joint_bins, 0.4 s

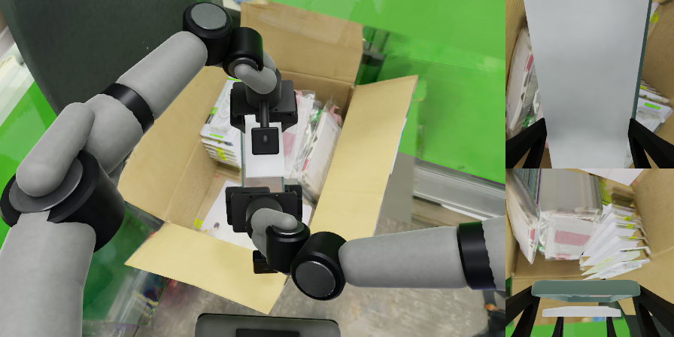R joints -81 32 -105 -122 -70 19 -64, 382 24 301, 67 4 -74, -7 100 -1, 76. L joints -72 11 -63 -49 -24 -58 -76, 503 29 320, -7 0 -100, -7 100 0, 68. Camera 154 15 936, 39 4 -92, 5 -100 -3

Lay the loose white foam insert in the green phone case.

128 128 128 128 128 128 128 185 127 136 120 112 128 135 137 185
